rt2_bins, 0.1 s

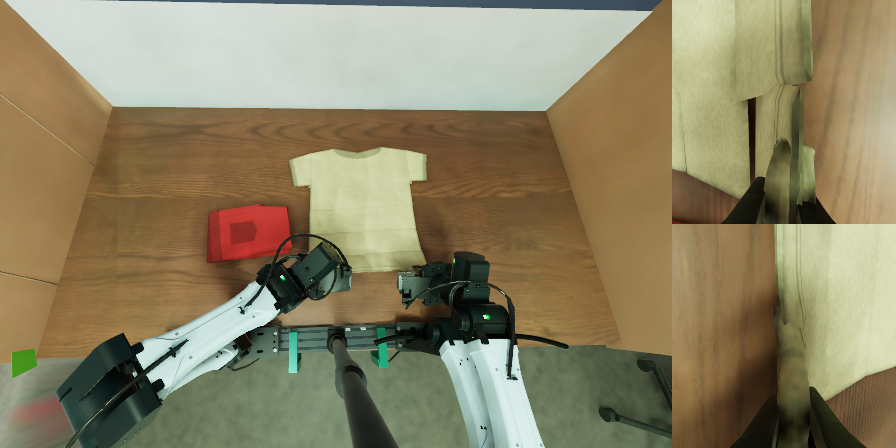R 166 -216 79, 48 19 -86, 88 -2 48, 12. L 175 44 76, 31 -25 -92, -94 4 -33, 11. Camera 65 30 785, 32 -4 -95, -3 -100 4

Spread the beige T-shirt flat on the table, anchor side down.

0 128 128 128 128 128 128 172 128 128 129 126 128 128 170
